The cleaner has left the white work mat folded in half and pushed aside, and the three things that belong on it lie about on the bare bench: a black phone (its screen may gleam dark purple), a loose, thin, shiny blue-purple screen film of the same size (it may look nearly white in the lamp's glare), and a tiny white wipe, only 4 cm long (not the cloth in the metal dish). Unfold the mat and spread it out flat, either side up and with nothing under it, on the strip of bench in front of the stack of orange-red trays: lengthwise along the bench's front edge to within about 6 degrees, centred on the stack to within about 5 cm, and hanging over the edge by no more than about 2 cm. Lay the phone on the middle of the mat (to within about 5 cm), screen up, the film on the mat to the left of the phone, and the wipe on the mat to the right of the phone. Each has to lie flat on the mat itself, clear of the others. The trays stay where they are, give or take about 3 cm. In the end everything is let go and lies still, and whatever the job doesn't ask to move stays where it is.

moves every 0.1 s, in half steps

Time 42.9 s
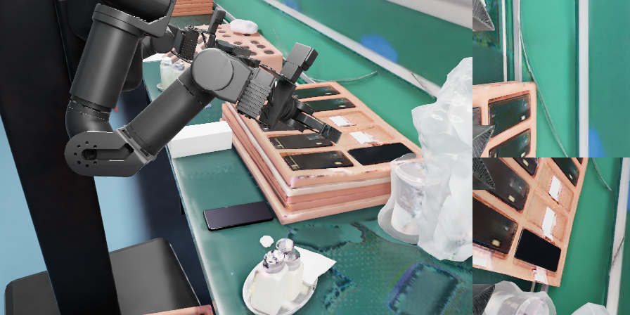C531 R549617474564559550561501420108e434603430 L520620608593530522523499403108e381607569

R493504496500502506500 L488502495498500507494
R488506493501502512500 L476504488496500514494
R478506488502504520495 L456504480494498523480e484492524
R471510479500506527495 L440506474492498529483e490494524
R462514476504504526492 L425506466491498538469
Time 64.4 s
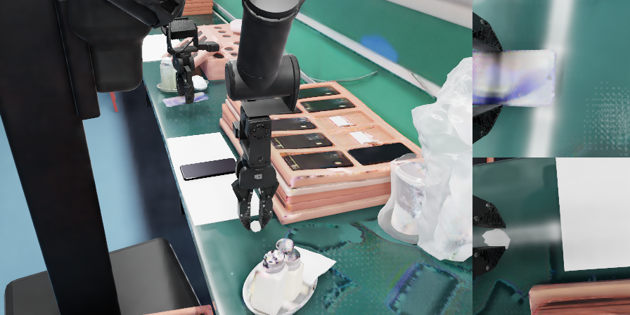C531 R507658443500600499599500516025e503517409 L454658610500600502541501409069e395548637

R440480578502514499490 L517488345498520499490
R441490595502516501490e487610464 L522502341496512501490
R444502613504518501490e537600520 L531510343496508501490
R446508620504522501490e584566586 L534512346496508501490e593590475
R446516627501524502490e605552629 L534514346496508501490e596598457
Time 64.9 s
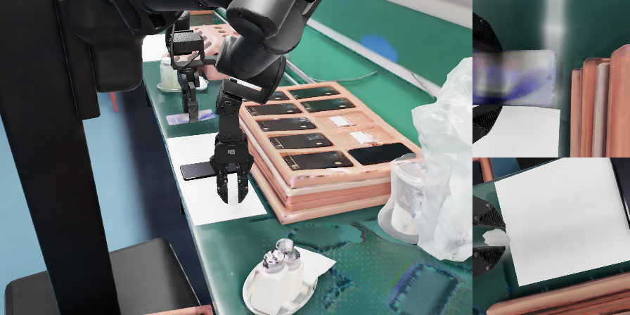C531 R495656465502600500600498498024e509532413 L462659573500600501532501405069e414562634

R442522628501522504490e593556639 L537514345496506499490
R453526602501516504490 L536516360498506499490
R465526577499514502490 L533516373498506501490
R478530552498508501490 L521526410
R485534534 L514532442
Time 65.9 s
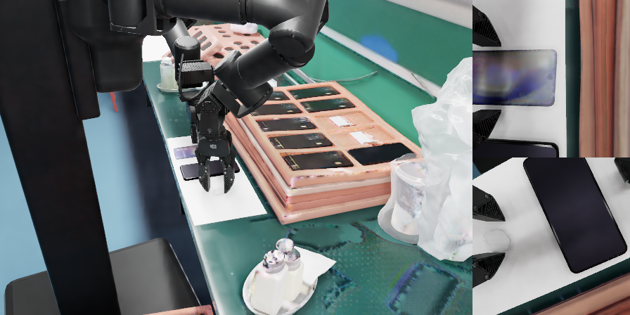C531 R486667488501600500599500485042e523546441 L470670542500600500528500404080e437581617

R499500498500500500509 L504498499500500500506
hold
hold
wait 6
R501482498 L499484502
R501464498 L499468502
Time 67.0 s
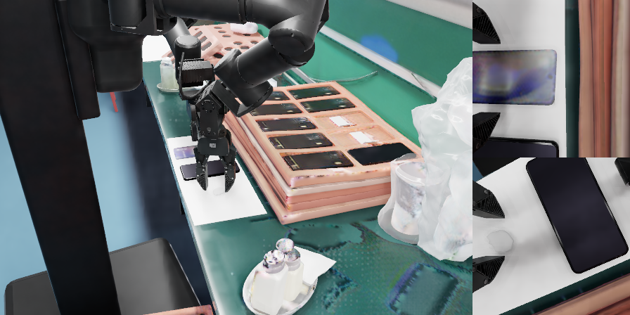C531 R486665487500600500599500485050e522544438 L470668542499600500528500404086e438579618

R508426485500506500508 L499428511
R515394473500512500508 L497396520
R528386454501526498526 L499382532e497430547
R535394442503538497522 L495384539e492418550
R528424452503532497523 L499416538
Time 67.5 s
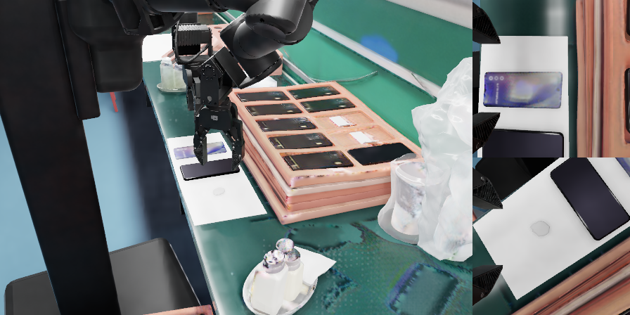C531 R489642476499600499594501466075e512532417 L468643548499600500528500404086e437568626

R521450473503522497513 L499446525
R511476488501510498507 L500476513
R508492500 L501492504e504480507
Le507486504
hold
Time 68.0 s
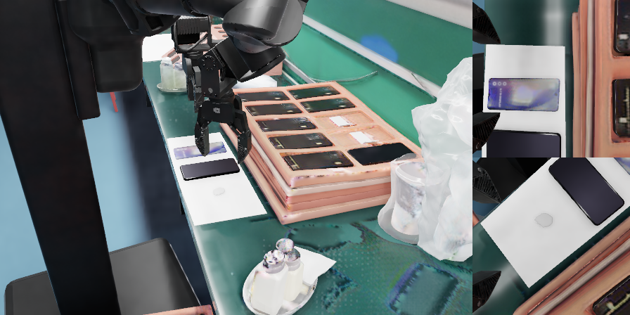C531 R491637474500600500591500460084e505531408 L468638551500600500528500404086e436562629

hold
hold
hold
hold
hold
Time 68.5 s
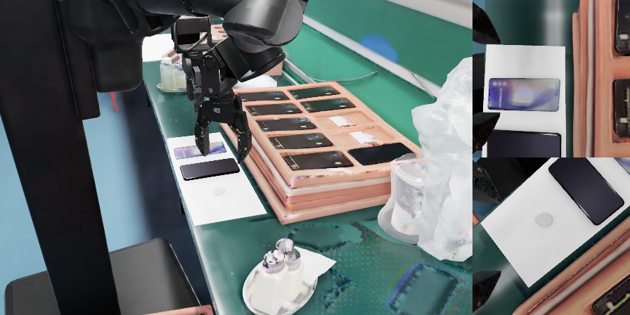C531 R491637474501600500592500460084e505531408 L468638551500600500528500404086e436562629

hold
hold
hold
hold
hold
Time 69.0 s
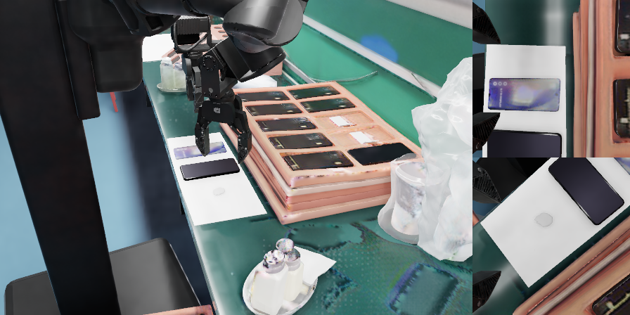C531 R491637474501600500592500460084e505531408 L468638551500600500528500404086e436562629

hold
hold
hold
hold
hold
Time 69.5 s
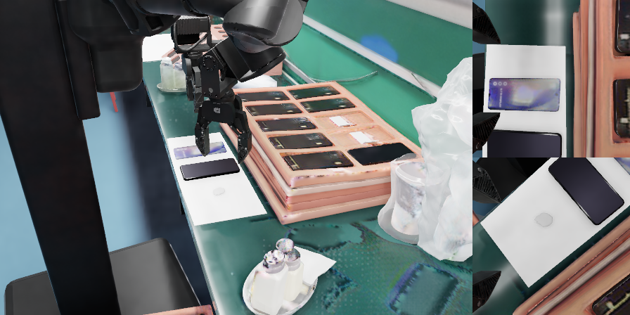C531 R491637474501600500592500460084e505531408 L468638551500600500528500404086e436562629

done
